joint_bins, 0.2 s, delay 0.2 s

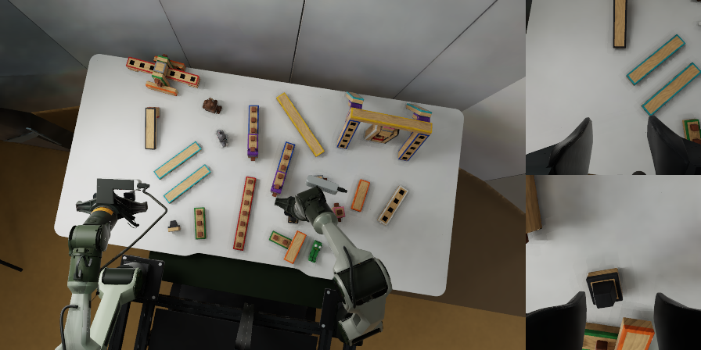R joints 32 113 -60 1 46 38, 258 -128 60, -10 0 -100, -9 -100 1, 48. L joints 8 52 -38 1 52 -1, 216 341 227, 45 11 -89, 17 -99 -4, 46. Camera 210 -23 1295, 11 2 -99, 18 -98 0

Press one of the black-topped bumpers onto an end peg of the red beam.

130 131 128 128 125 123 124 128 128 128 128 128 128 118
